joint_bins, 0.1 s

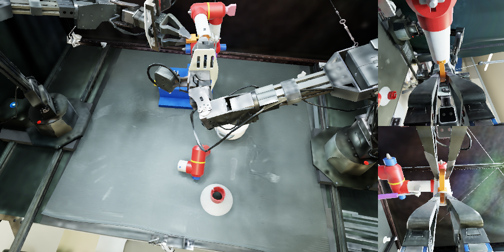R joints 14 18 0 -91 94 21, 106 -7 331, 98 19 4, -4 -3 100, 9. L joints 37 -9 31 -102 53 29, 115 36 332, -27 -96 -6, -9 -3 100, 7. Camera -426 -59 777, 53 9 -84, 15 -99 -2

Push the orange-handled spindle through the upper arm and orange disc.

128 128 128 128 128 128 40 128 129 130 122 131 129 0
